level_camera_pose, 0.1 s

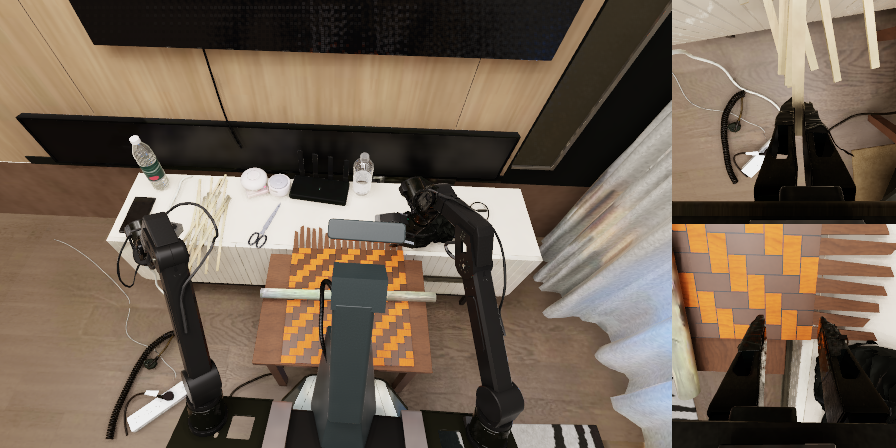R 178 919 571, -38 92 1, 1 -1 100, 30. L -463 975 520, 7 92 37, 98 0 -19, 7. Camera 1049, 1 83 56, 100 -1 0
R544730393462592501501499600030 L384744380507592537598500481007

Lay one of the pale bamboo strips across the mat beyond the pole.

R545730392462593501501499600030 L400741379513592536594500466000
